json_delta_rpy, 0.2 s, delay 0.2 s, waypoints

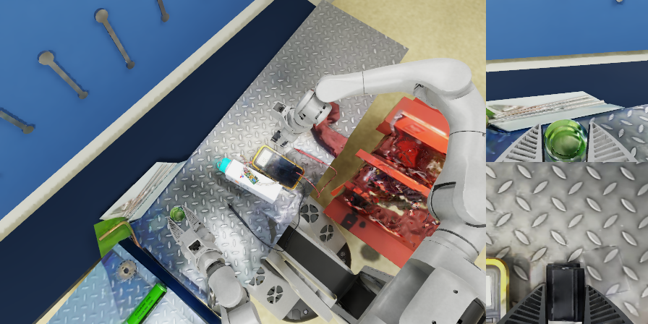R 495 -258 41, 17 1 -98, 12 -99 1, 40. L 546 218 148, 86 -10 -50, -12 -99 1, 48. Camera 306 162 1164, 20 -21 -96, -73 -68 0

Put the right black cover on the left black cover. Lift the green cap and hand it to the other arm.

{"right": {"position": {"x": 3.5, "y": 0.6, "z": -4.3}, "rotation": {"roll": 0.0, "pitch": -0.1, "yaw": -0.1}, "grip": 0.23}, "left": {"position": {"x": -11.1, "y": -36.1, "z": 0.9}, "rotation": {"roll": 0.2, "pitch": -0.2, "yaw": -6.2}, "grip": 0.31}}
